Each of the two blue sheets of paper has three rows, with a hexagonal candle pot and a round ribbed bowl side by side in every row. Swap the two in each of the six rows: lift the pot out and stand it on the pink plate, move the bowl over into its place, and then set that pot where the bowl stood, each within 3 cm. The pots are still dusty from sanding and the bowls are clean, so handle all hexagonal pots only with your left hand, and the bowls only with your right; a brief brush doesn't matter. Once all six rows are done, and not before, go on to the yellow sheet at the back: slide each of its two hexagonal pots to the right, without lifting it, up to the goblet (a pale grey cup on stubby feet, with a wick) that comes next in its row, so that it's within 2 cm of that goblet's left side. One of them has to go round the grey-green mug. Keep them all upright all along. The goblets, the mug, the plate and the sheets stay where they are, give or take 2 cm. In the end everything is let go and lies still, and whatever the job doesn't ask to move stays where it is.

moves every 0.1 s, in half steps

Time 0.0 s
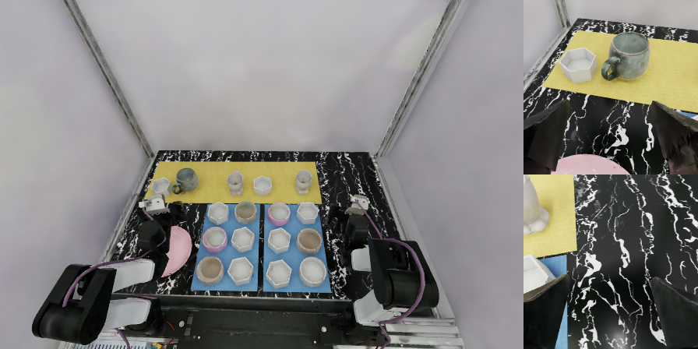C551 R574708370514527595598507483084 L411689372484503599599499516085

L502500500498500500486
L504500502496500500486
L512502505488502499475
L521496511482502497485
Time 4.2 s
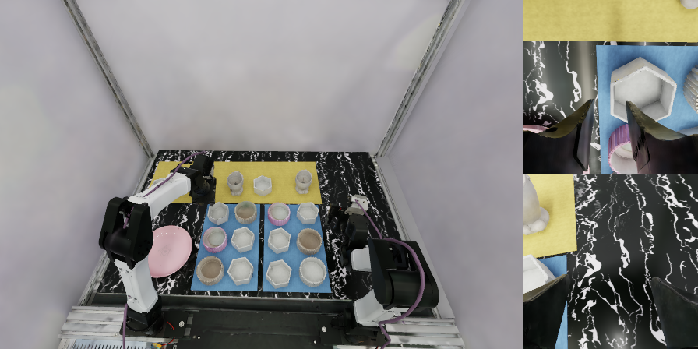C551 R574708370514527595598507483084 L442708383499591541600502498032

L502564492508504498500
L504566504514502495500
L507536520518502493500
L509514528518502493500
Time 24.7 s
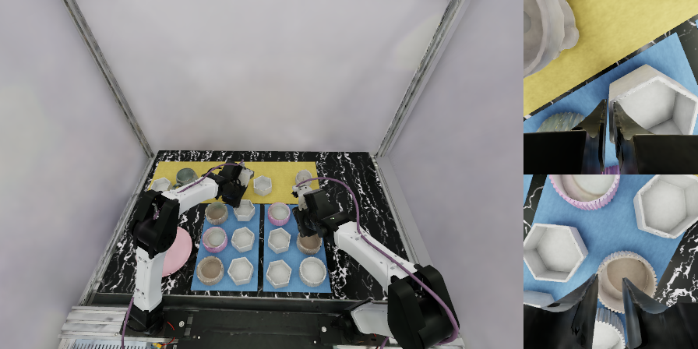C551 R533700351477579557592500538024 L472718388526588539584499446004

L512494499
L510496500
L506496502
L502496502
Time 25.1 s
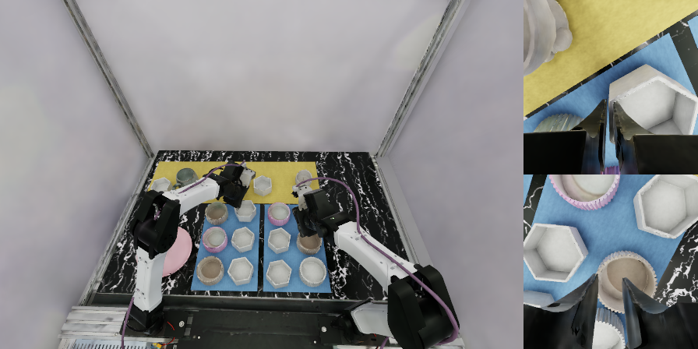C551 R533700351477579557592500538024 L473718387527588539584499445004

L500496502
L500496502
L500496502
L500496502
L500496502
L500496502
L500496502
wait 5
L500496502
hold
hold
L500502502
L500506502
L500510502
L500514502
L500514500500500500514
L498516498498500502509
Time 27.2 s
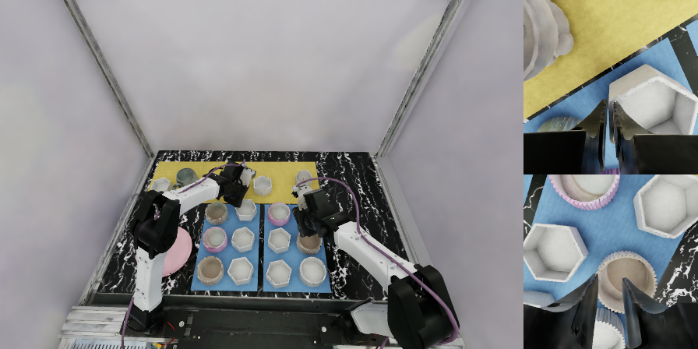C551 R533700351477579557592500538024 L474718388528587541584499445010

L496516496498500502508
L496518494
L496518492
L494518492
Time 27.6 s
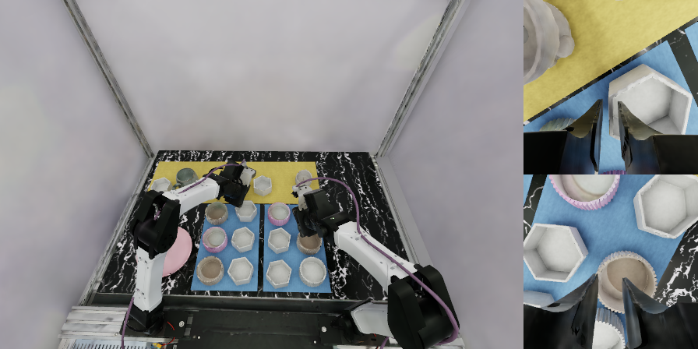C551 R533700351477579557592500538024 L474717389528587542584499445013

L494518492
L494514490496500504511
L494510490496500504511
L491474486496500502509
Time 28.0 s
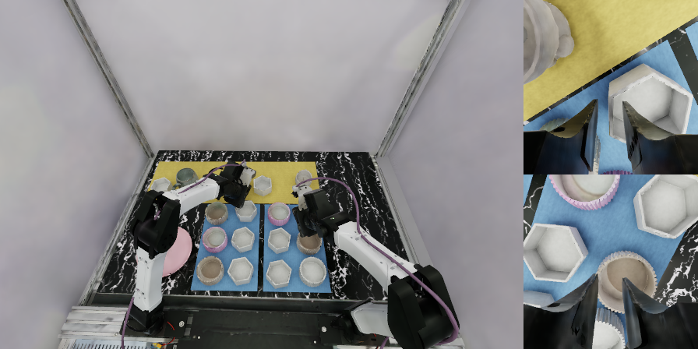C551 R533700351477579557592500538024 L474718388528587541584499445024

L489440484
L487410481
L489374484
L497372470504506500505
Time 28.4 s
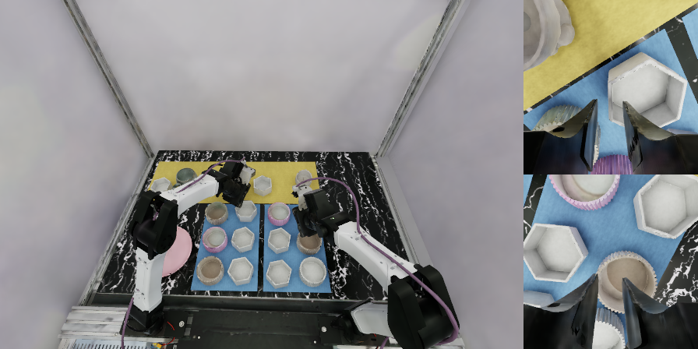C551 R533700351477579557592500538024 L473714386526589538584499445024

L498384450502512498505
L505414392496530502506
L513438343490546506500
L515460297486560511500
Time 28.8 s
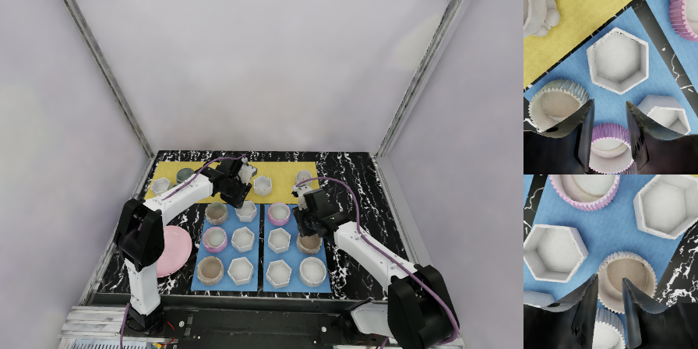C551 R533700351477579557592500538024 L475701373530589535577499436031

L518468281486568511500
L516478281489568513500
L512488285491568512500
L511502289491566514500
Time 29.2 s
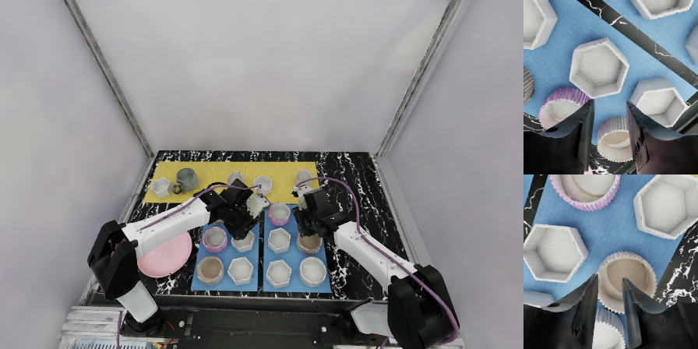C551 R533700351477579557592500538024 L480698340535592519551498414031

L507510291491566516500
L500520328493554514500
L496528362495544512500
L486542421496526508500
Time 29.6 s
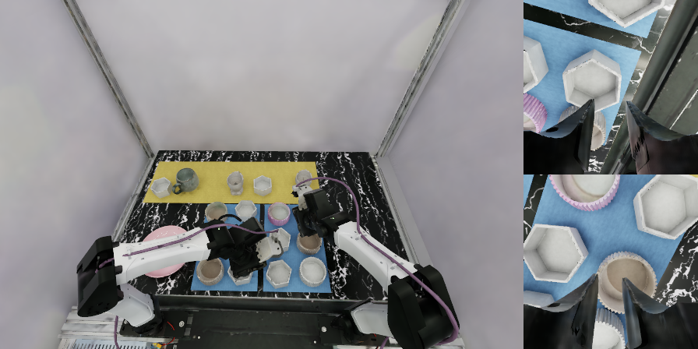C551 R533700351477579557592500538024 L484702314533594506525497403031

L486548465498512504500
L492536492
L500520500
L504506502
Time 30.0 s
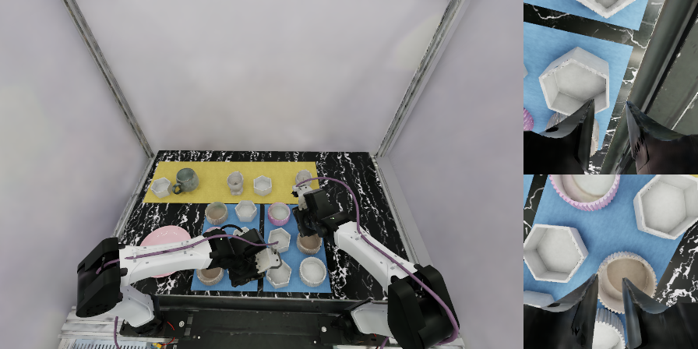C551 R533700351477579557592500538024 L482709310531595503520497402031

hold
L496500500
L492500498
L492500496
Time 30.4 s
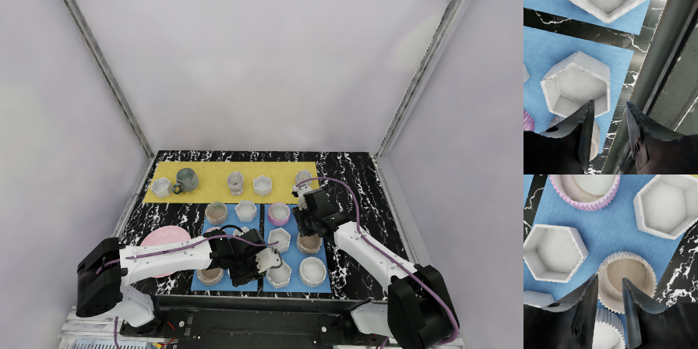C551 R533700351477579557592500538024 L482709310532595504520497402031

L494498498
L494496498
L496496498
L496496498
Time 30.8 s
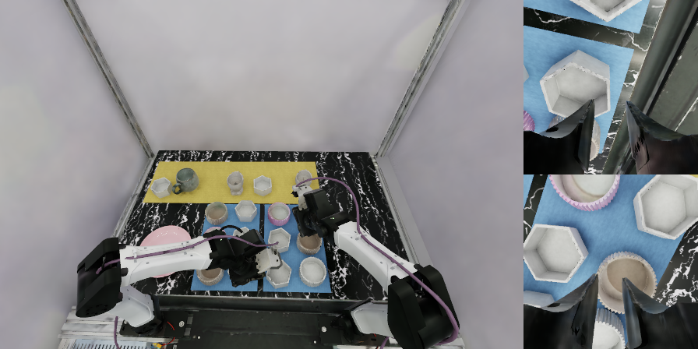C551 R533700351477579557592500538024 L482709310531595503520497402031

L496496498
L496498498
hold
hold
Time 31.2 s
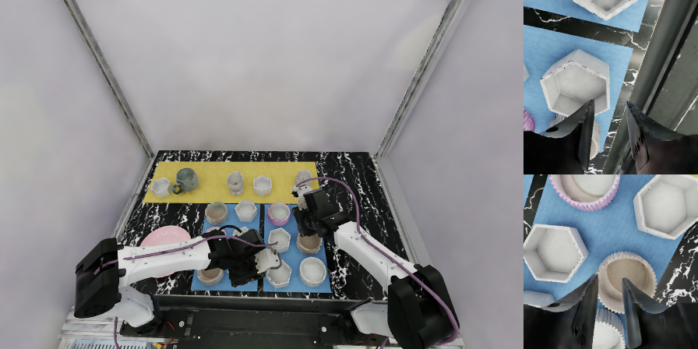C551 R533700351477579557592500538024 L482709310532595503519497402031

hold
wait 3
L500508502
L500518502502498498500
L502544504504498492500
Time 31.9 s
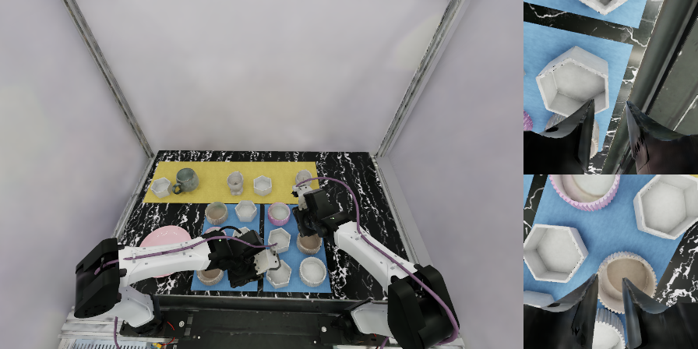C551 R533700351477579557592500538024 L480711309530595503519497402031

L506566508507498484500
L515558511509498482500
L527540517511498479500
L537512520509498480500
